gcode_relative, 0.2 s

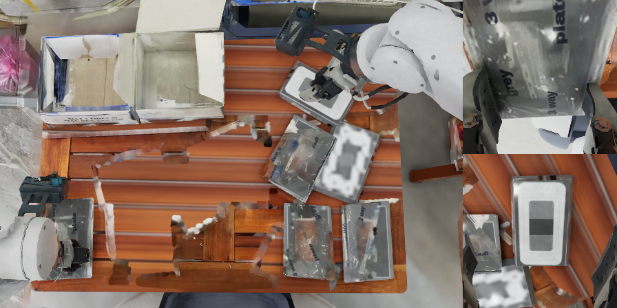R 524 -90 98, 19 38 -91, 89 -45 0, 99. L 197 307 35, 1 -1 -100, 7 -100 1, 71. Camera 166 31 988, 23 2 -97, 7 -100 0

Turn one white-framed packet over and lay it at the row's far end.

T1 G91 G1 X-0.3 Y0.0 Z-1.1 A-0.2 B0.1 C0.1 S97.7
T2 G91 G1 X0.0 Y0.0 Z0.0 A0.0 B0.0 C0.0 S31.4
